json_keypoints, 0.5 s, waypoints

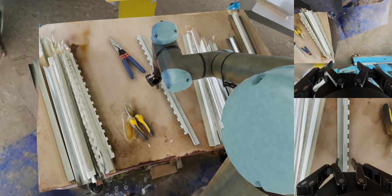R 487 -250 26, 3 -17 -98, -17 97 -17, 48. L 378 403 420, 49 -1 -87, 1 100 0, 88. Camera 76 -2 755, 43 -20 -88, -22 -97 11
{"right": {"points": [483.7, -229.5, 144.3, 493.3, -283.1, 32.1, 481.5, -217.0, 20.2]}, "left": {"points": [319.4, 403.5, 524.9, 378.3, 456.6, 420.0, 377.1, 349.0, 420.1]}}

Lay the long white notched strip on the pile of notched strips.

{"right": {"points": [483.3, -231.5, 139.7, 488.9, -261.7, 23.2, 485.4, -242.3, 19.8]}}
